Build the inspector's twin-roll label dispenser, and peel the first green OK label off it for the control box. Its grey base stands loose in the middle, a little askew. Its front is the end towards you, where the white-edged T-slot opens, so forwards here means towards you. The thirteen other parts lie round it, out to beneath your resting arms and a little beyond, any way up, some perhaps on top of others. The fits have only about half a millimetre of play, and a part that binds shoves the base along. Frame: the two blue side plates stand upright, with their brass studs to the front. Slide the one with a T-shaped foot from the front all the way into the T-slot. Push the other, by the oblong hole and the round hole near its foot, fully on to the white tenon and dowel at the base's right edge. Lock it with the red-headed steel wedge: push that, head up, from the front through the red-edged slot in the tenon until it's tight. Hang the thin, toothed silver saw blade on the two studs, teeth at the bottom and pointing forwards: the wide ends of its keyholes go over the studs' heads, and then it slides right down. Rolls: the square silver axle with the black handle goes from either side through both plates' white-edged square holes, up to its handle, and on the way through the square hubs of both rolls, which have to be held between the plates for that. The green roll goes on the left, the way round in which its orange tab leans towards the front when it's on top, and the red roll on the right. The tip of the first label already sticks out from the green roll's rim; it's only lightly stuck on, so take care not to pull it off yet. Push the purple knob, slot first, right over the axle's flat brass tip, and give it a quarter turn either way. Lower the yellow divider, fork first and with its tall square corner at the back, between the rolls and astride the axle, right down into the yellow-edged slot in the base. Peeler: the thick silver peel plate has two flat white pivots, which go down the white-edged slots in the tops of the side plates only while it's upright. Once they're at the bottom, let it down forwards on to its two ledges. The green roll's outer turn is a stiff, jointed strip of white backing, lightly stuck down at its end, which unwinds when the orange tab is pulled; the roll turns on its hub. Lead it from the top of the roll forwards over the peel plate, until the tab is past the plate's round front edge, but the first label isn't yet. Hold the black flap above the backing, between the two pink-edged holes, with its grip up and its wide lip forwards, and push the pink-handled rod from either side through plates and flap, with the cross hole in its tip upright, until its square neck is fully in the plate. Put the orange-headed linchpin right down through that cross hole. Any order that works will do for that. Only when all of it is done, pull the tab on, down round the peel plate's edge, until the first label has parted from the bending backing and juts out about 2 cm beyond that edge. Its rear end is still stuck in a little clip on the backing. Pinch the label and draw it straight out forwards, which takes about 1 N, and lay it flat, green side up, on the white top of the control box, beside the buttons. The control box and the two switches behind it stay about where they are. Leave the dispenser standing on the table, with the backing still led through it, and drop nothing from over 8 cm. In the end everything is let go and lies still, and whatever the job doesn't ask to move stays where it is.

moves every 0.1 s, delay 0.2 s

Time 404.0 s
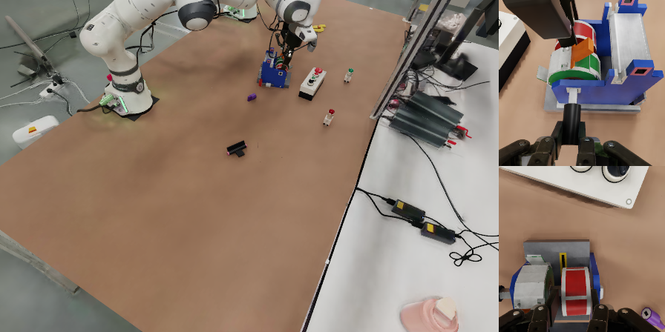C553 R554690543484599502484499401040e461595488 L558695574490586449401498517020e515562677

R500500503 L494502479
R500500504 L494502481
R500501505 L494502482
R500501505 L494502482
R500501505 L494502483
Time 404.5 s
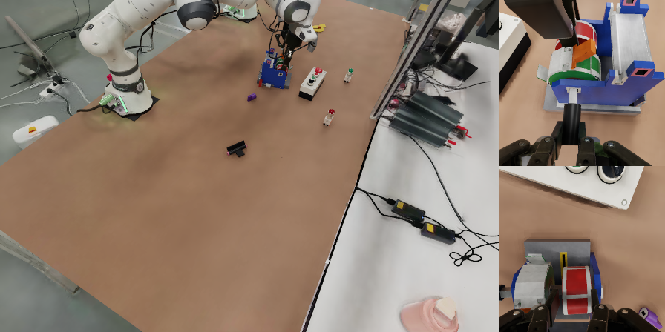C553 R554689543484599502484499401040e461594488 L558695573490586449401498516020e515562676

R500501505 L494502482
R500501505 L494502482
R500501505 L494502482
R500501505 L494502482
R500501505 L494502482
R500501505 L494502482
R500501505 L494502483
R500500503 L495501487
R500500502 L497501491
L497500494
L497500494
R500500501 L498500497
R500500500 L499499500
L500499502
hold
R500500499 L500500502498501500490
L500500502497501500490
R500500499 L500501502495501501490
L500501503495501501490
L500501502495501501490
R499500498 L500501502496501501490
R499501497 L500501502496501500490
R499501497 L500501502497501500490
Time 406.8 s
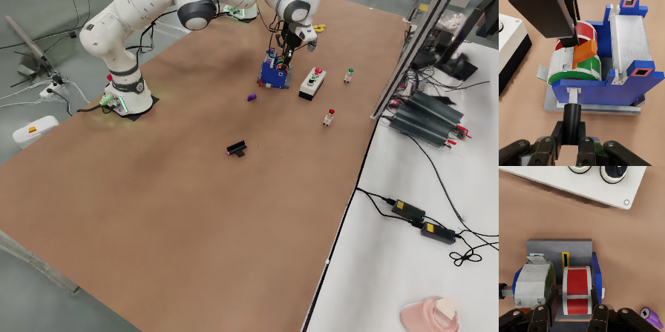C553 R555689543485599502484500401040e461594488 L558695574489584446401498516020e515562676

R499501497
R499501497 L500501502
R499500497 L500501502
R500499497 L500501502
R501498497 L500500502
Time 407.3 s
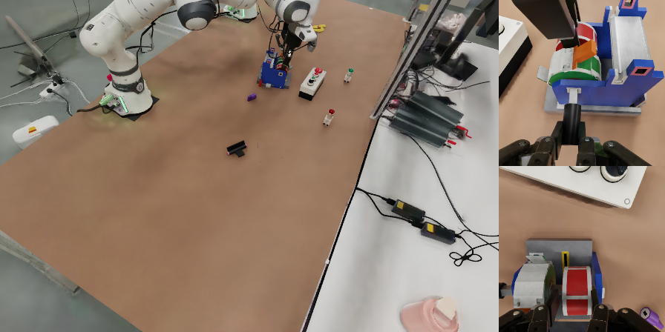C553 R554690543484599502484500401040e461594488 L558695574489583445401498517020e516562676

R501498498 L500500502
R501498498
R500498499
R500498500
R500498500
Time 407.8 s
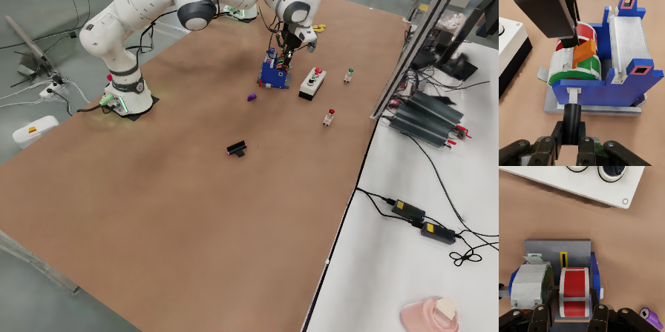C553 R554689543484599502484500401040e461594488 L558695574489582444401499517020e516562676

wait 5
L499500501
L499501500
hold
L499501499
L499501498
L499501498
L499501497
L499501496
L498501495
L498501495
L498501494
L498501493
L498501493
L498501493
L498501493
L498501493
L498501493
L499501493
L499501494
L500502495
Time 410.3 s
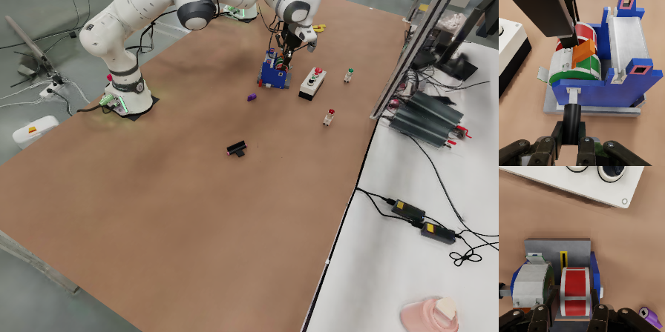C553 R554689542484599502484500401040e461594488 L558695573489582444402498517020e516562676

L500502496
L500502496
L501502496
L501502497
L500502498
hold
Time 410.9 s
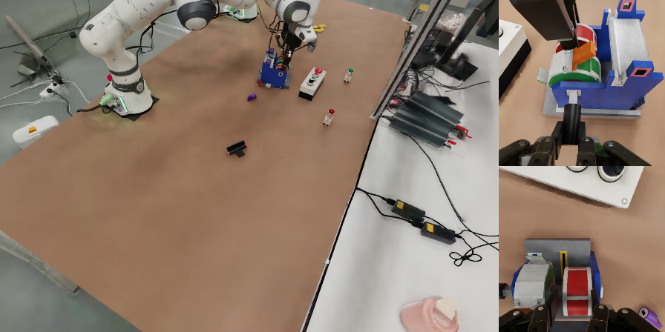C553 R554689542484599502484500401040e461594488 L558695572489582444401498517020e516563675

L500502502
L501501504
L501501505
L501501505
L501502504
L501502503
L501503503
L500503502
L500503501
L500503500
L500503499
L500503498
L500503497
L499502496
L499502495
L499502495
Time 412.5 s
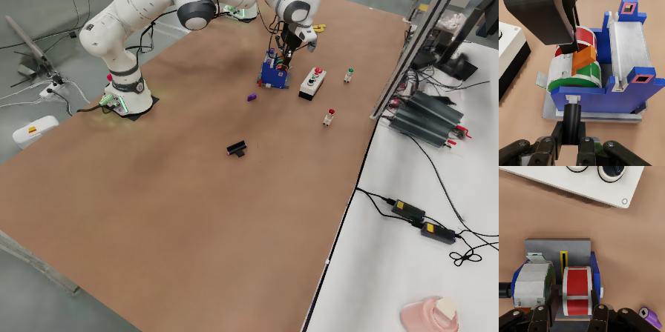C553 R554689542484599502484500401040e461594488 L558695571489582444402498517020e516563674

L499502494
L499501493
L499501492
L498501492
L499501492
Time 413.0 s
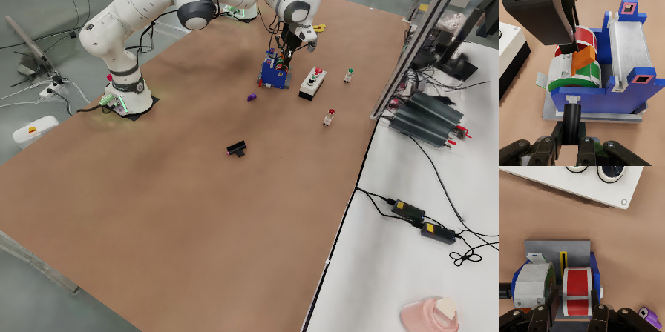C553 R554689542484599502484500401040e461594488 L557695570489582444402498517020e516564674

L499501494
L499501494
L499501494
L499501494
L499501494
L499501495
L499500496
L500500498
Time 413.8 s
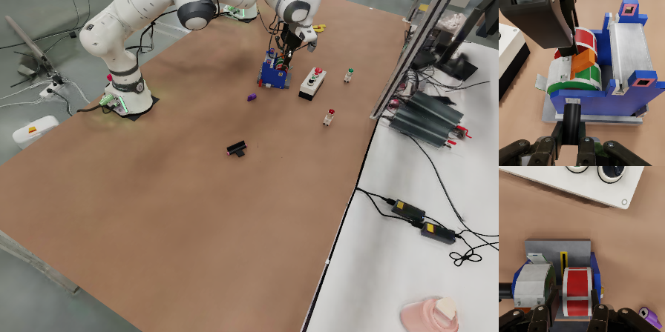C553 R554689542484599502484500401040e461594488 L557696569489582445402498517020e516564674

hold
L501500502
L501500502
L501500502
L501500502
L501500502
L501500502
L501500502
L501500502
L501500502
L501500502
L501500502
L501500502
L501500502
L501500502
L501500502
L501500502
L501500502
R500488500
R500475499
R498464489
R495456478
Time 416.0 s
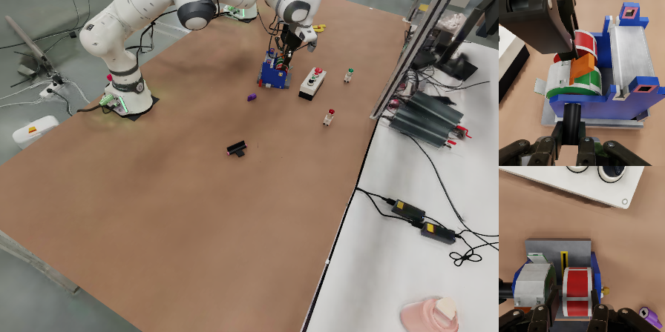C553 R554688543484599503484500401040e460593487 L557696568489582444402498517020e515565673

R491458466499502499500
R486463457499504499500
R483474461499504500500
R476488463498510500500
R471498468497517499500
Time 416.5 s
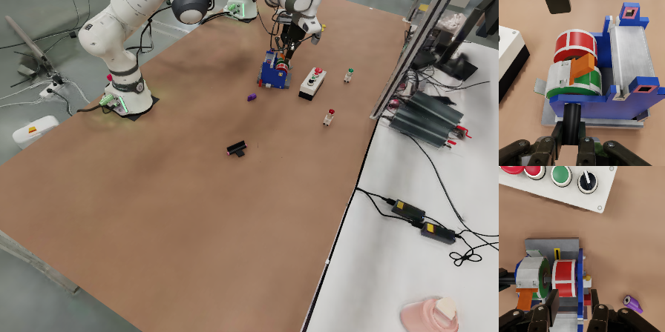C553 R554675533485599503481501402040e456586484 L557696568489582444402498517020e515565673

R468505471496524498500
R465508471494528497500
R463508470494529497500
R463507470494529497500
R463506469494530497500
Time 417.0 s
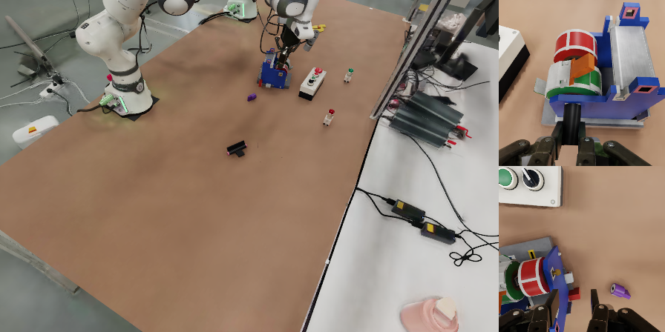C553 R547677523486599505457499410040e448577477 L557696568489582444402498517020e515565673

R464506468494530497500e460462504
R465507467494530497500e460464508
R465507467494530497500
R466506467494530497500
R466505468494530496500
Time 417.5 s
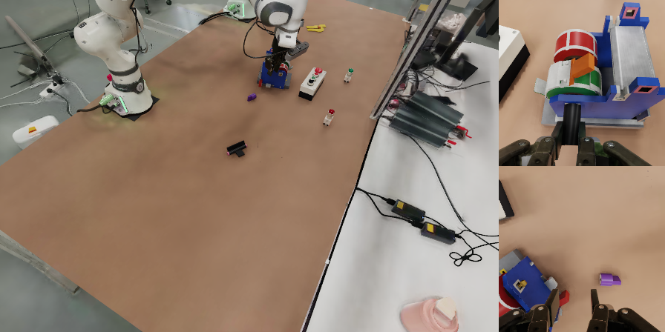C553 R537681513489599507428496431040e439568475 L557696568489582444402498517020e515565673

R468505471494530496500
R468506474495530497500
R471506480495530497500
R473506484495530497500
R476506489496530497500
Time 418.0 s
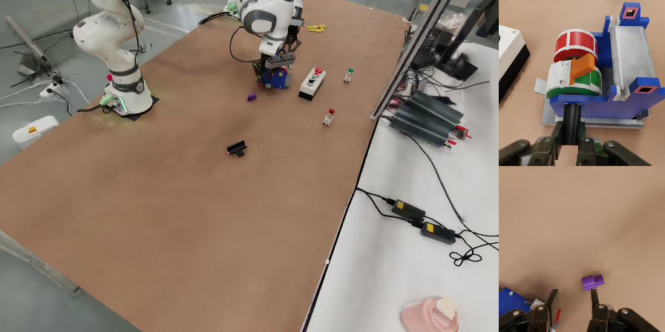C553 R528685504492599507408495462040e430561477 L557696568489582444401498517020e515565673

R478506493496530497500
R481505496497530497500
R482505498497530497500
R484505501497530497500
R484506502497530497500
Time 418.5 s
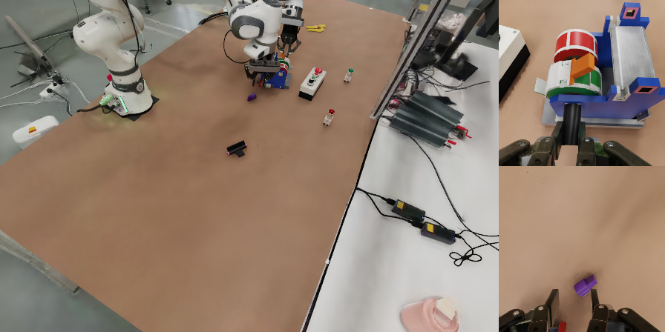C553 R522689503496600507400496498040e426558479 L557696568489582444401498517020e515565673

R484506504497529497500
R484505504497529497500
R484505504498529497500
R485504503498528497500
R485503502498526497500
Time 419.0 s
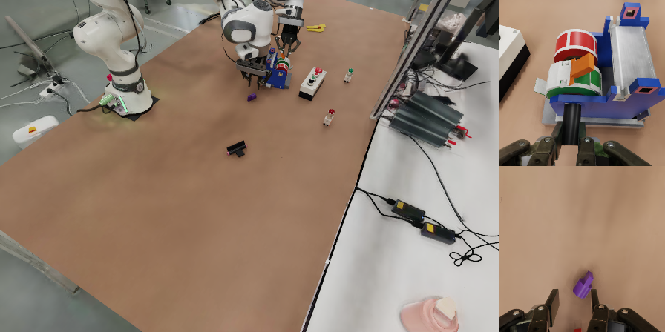C553 R518694505500600508407497538040e424557482 L557696568489582444401498517020e515564673

R486502502498523498500
R488500501498517498500
R490499501499515498500
R490499501499516498500
R490500501499515498500
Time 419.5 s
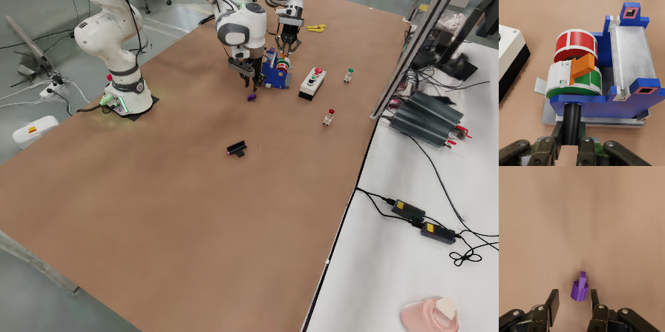C553 R516696506502600508418497557040e423556483 L557696569489582444402499517020e515564673

R490500502498514498500
R490499502498512498500
R491498502498510498500
R492496500498507498500
R493495499498504498500
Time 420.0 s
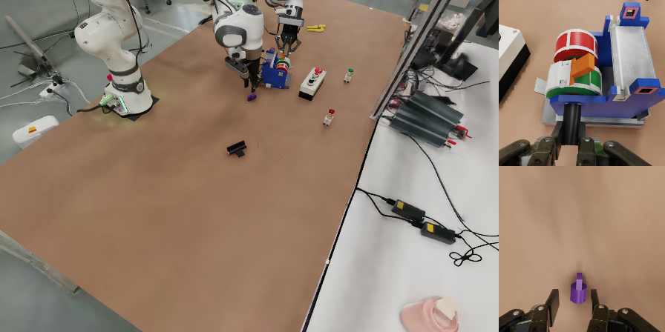C553 R514698507503600508428497570040e423556484 L557696569489582444402499517020e515564673

R494495499498503498500
R494495499498502498500
R494495500498502498500
R494495500498502498500
R495496500
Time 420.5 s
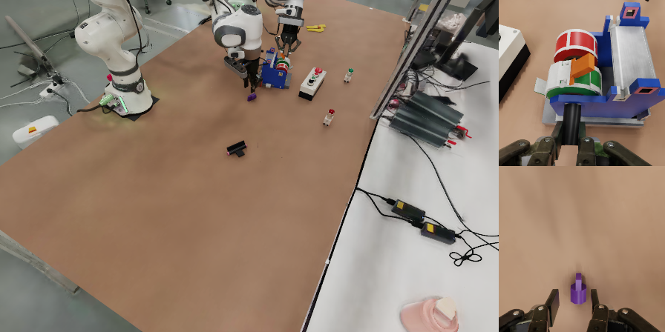C553 R514697507504600508430497571040e422556485 L557696569489582444402499517020e515564673

R497497499
hold
hold
R502502500
R502503501
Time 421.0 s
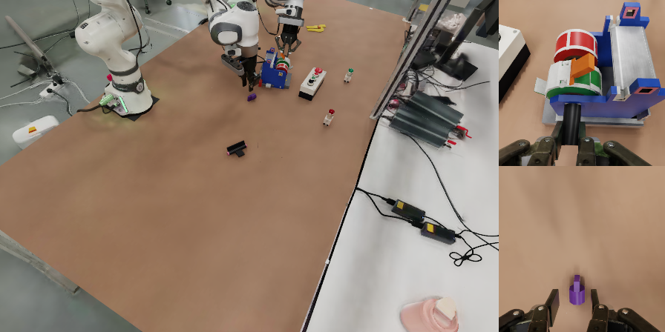C553 R512696506506600506431500572040e420554486 L557696569489582444402498517020e515564673

R502503502
R502503502
R502503502
R502503502
R502503502
R503511503501500501492
R504519504501500501492
R505526505501501501493
R506529504
R507528502
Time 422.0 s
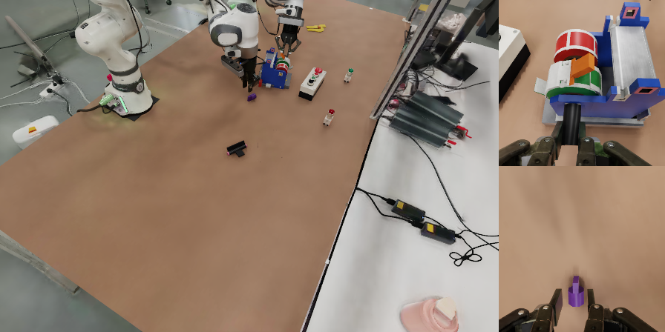C553 R512700508506600507432499573032e423556485 L557696569489582444401498517020e515564673

R508525501
R509517500e518510503
R508514500e515508506
R508511500
R506508502
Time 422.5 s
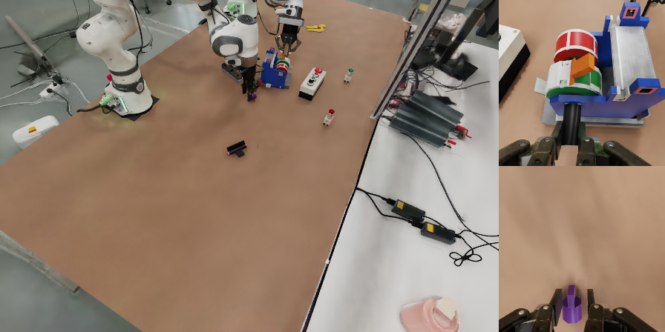C553 R512708508505600507432498573032e429559484 L557696569489582444401498517020e515564673

R505508502
R505509500
R505509500
R506509500e509506507
R506509500e509505509
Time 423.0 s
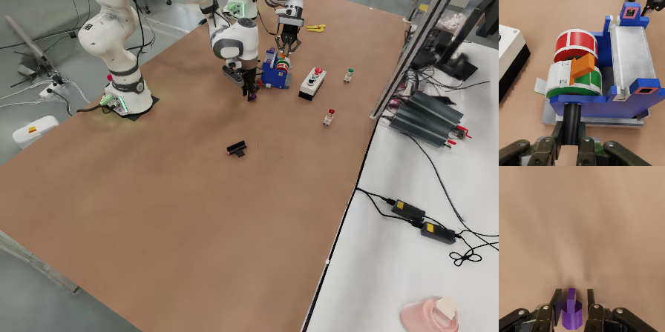C553 R513711508505600507432498573032e432561486 L557696569489582444401498517020e515564673

R505506501
R505503502
R504502501
R504501499
R504501499
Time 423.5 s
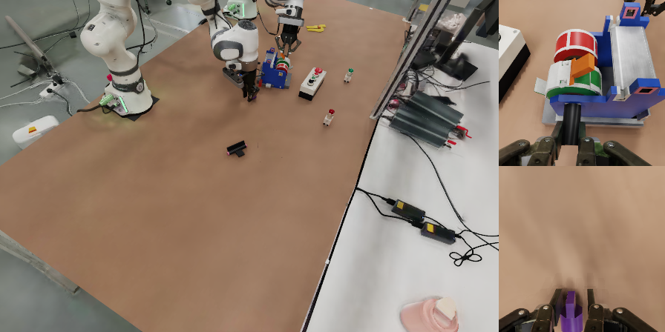C553 R513713509505600506433499574032e433562488 L557696569489582444401498517020e515564673

R504501499
R502502500
hold
hold
hold
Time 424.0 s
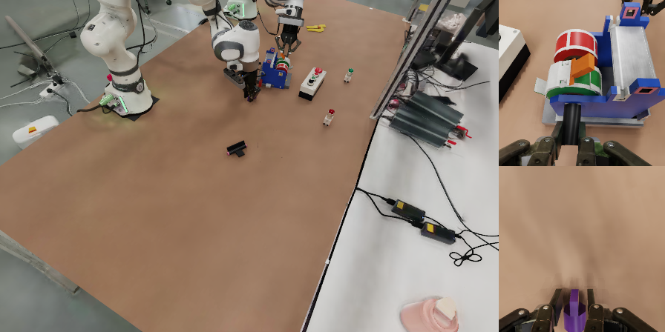C553 R514713508506600507432499573032e434562488 L557696569489582444401498517020e515564673

hold
hold
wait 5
R499498500500500500467
R499498500500500500468
R499498500500500500469
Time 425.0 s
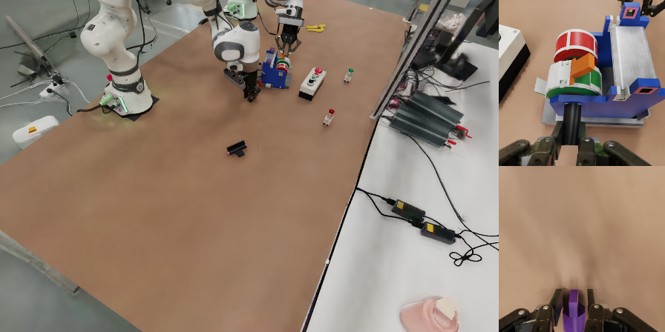C553 R514713509505600507432499573031e434562488 L557696569489582444401498517020e515564673

R499498500500500500484
R499499500500500500491
R499499500500500500491
R499499500500500500491
R499499500
R499499500
R499499500
R499499500
R499499500
R499499500
R501496500
R502494501500499499491
R502491501503496502491
R502489500506493505491
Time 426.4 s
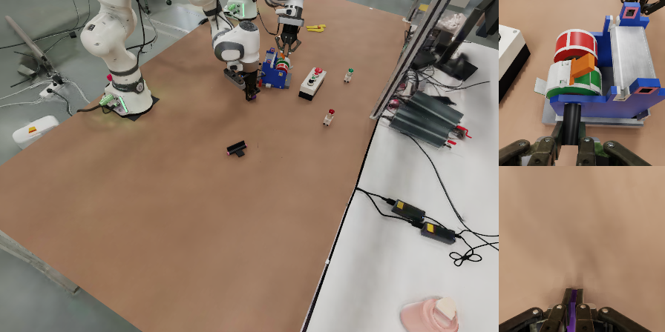C553 R514713509505600507432499573009e434562487 L557696569489582444401498517020e515564673

R502490499510489510491
R505492496512487512491
R508496495513487513491
R510501498514487514491
R512507501514487516491
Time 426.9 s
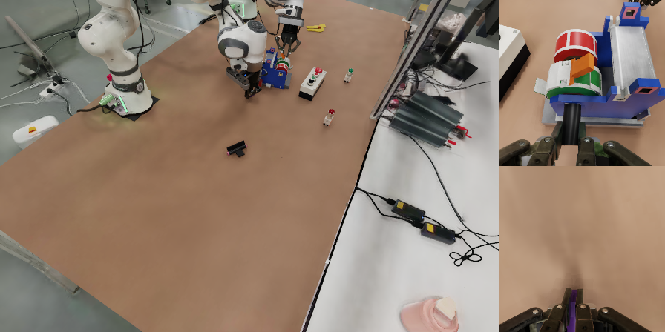C553 R512708508491598516423483562009e434563483 L557696569489582444401498517020e515564673

R514511503515487516491
R515514504514487517491
R516515503514487517491
R516517501512489516491
R516518498510490514491
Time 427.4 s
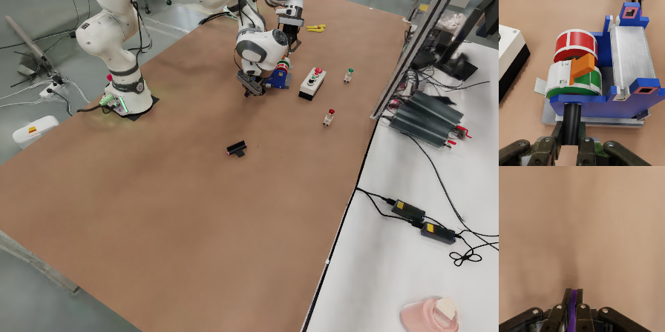C553 R512706509463589527420454539009e442571476 L557696569489582444401498517020e515564673

R515520496506493510491e534543490
R513520494503494507491e527537494
R511519493500496504491
R508517491498498502491
R507515489497499501491
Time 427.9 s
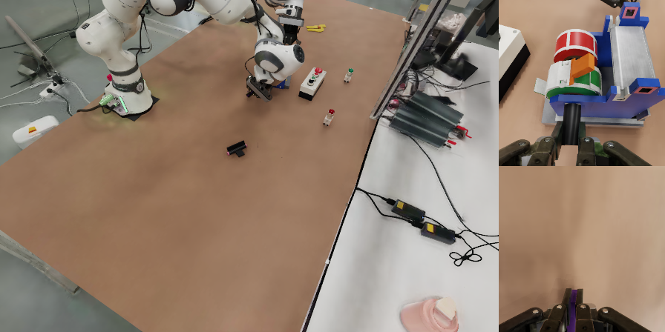C553 R514708510451580533424442528009e450580473 L557696569489582444401498517020e515564673

R506514488496499501491
R505513487496499500491
R506514487496499500491
R505513490497500500491
R504510494
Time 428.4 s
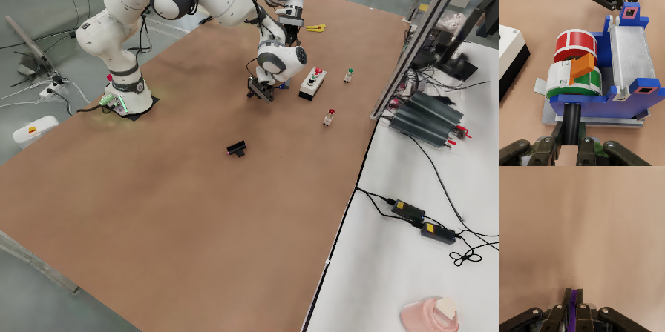C553 R514709509450581531423442527009e452583473 L557696569489582444401498517020e515564673

R503506498
R502502500
hold
R500497501
R499497501
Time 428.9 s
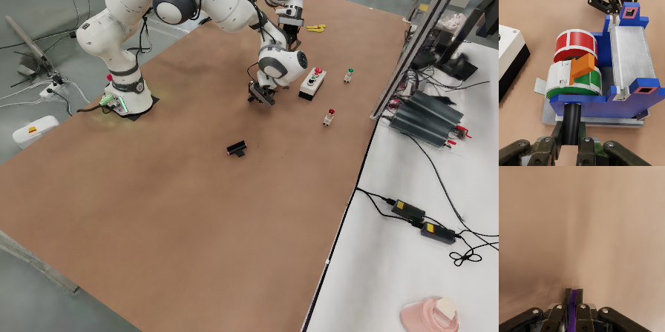C553 R516713508449581530424442528009e454585472 L557696569489582444401498517020e515564673

R499498500
R499498500
R499498500
R499498500
R499498500
R499498500
R499497500500500500514
R498496500500500500511
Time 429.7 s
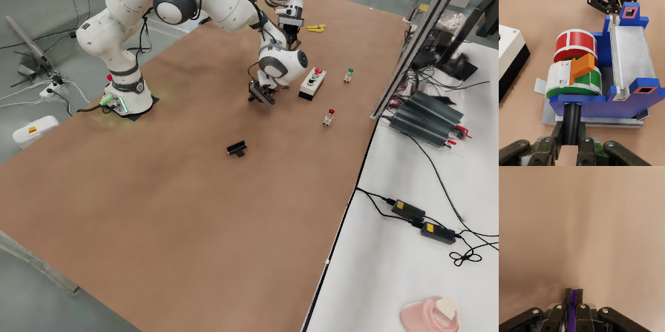C553 R516712508450581530424442529009e454585473 L557696569489582444402498517020e515564673

R501487498500500500511
R504477496
R504466491501500499500
R504457487502501497500
R495467478506503491500
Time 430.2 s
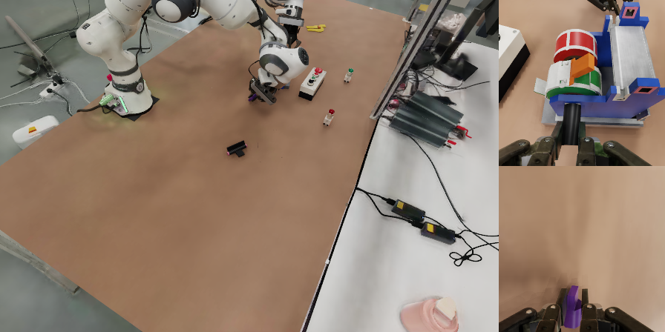C553 R517708507451582529423444529020e451582472 L557696569489582444402498517020e515564673

R485480471510504486500
R474494468514505482500
R468502467515506480500
R469503473515506478500
R473502481514506478500
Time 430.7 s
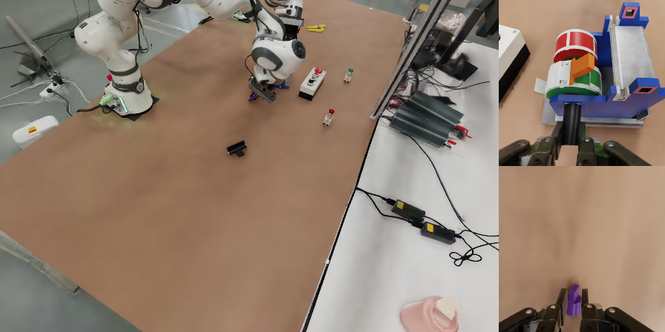C553 R516701494470587540415457529020e440572468 L557696569489582444402498517020e515564673

R480500492513506477500
R487499501513505477500
R494498510512505478500
R499498515511505479500
R503498519510505481500
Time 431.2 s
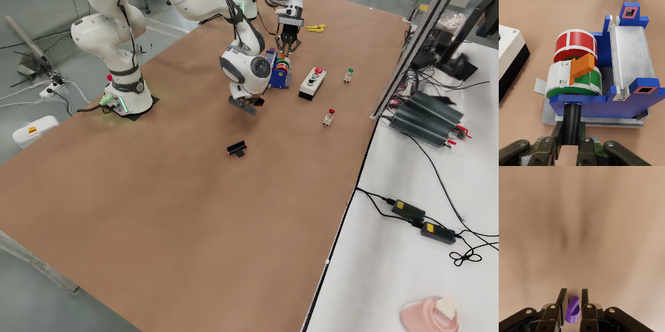C553 R511703491495584555408475530020e429565463 L557696569489582444402498517020e515564673

R505497519509504482500
R505497514507503487500
R507497513506502489500e498501495
R509498512507502490500e500503493
R510498512507502490500
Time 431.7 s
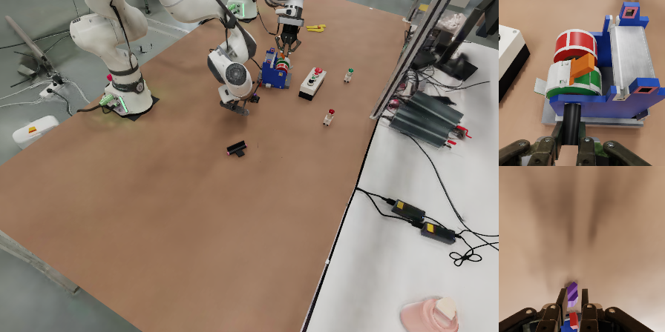C553 R511703497513578562406489533020e425563460 L557696569489582444402498517020e515564673

R510499511506503490500
R510500511506503490500
R510501510506503491500
R510501509506502492500
R510500508506502492500
